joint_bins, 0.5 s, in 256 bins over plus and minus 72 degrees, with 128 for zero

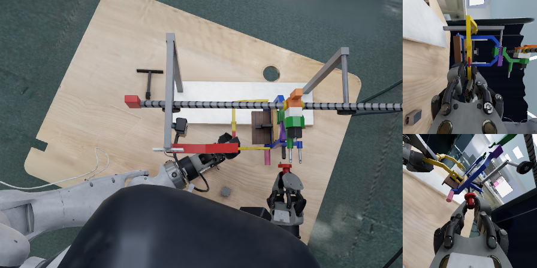R joints -109 -50 54 -100 -111 40 -14, 312 -155 164, 93 36 1, 24 -65 72, 16. L joints 81 -66 -29 -82 -13 -31 18, 343 -17 149, 78 -63 0, 1 1 100, 8. Camera 193 9 1092, 15 6 -99, 37 -93 0

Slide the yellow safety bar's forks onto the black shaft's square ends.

128 129 128 126 128 125 130 0 128 126 128 129 130 129 130 0
